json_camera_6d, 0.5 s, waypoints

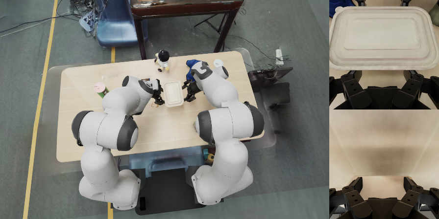R 120 -102 1184, -64 32 70, 12 94 -33, 75. L -1 -88 1187, 64 19 75, 11 94 -33, 75. Camera 1175, 0 -31 -95
{"right": {"position": [0.120, -0.102, 1.184], "rotation": [0.759, 0.129, 0.639, 0.116, 0.938, -0.327], "gripper": 0.075}, "left": {"position": [-0.001, -0.088, 1.187], "rotation": [0.764, -0.295, -0.574, 0.113, 0.937, -0.332], "gripper": 0.075}}

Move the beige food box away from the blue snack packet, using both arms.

{"right": {"position": [0.063, 0.046, 1.142], "rotation": [0.687, -0.113, 0.717, 0.428, 0.861, -0.275], "gripper": 0.075}, "left": {"position": [-0.047, 0.094, 1.126], "rotation": [0.694, -0.510, -0.508, 0.430, 0.860, -0.276], "gripper": 0.075}}
